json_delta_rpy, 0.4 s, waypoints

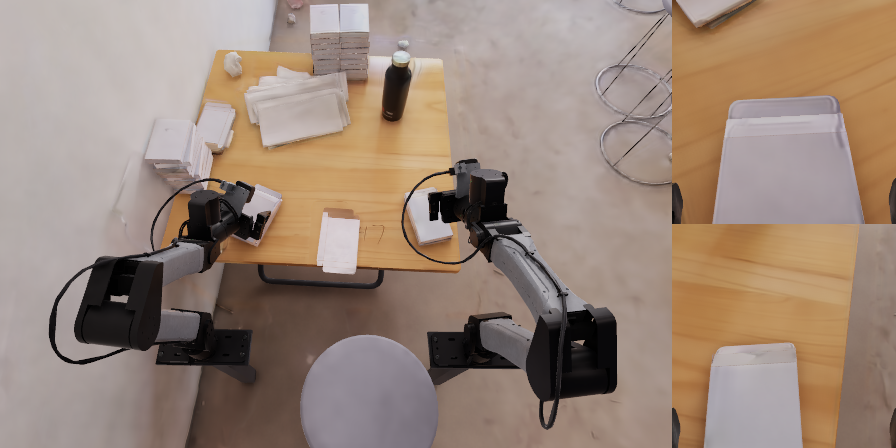R 332 -261 146, 77 14 -63, 18 -98 0, 98. L 334 230 77, 76 -34 -55, -44 -90 -5, 98. Camera -177 -8 956, 47 2 -88, 1 -100 -1

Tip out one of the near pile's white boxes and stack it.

{"right": {"position": {"x": 10.6, "y": 22.8, "z": -49.5}, "rotation": {"roll": 0.6, "pitch": -4.2, "yaw": 1.2}}, "left": {"position": {"x": -6.3, "y": -0.1, "z": -34.6}, "rotation": {"roll": 0.7, "pitch": 6.2, "yaw": 0.0}}}
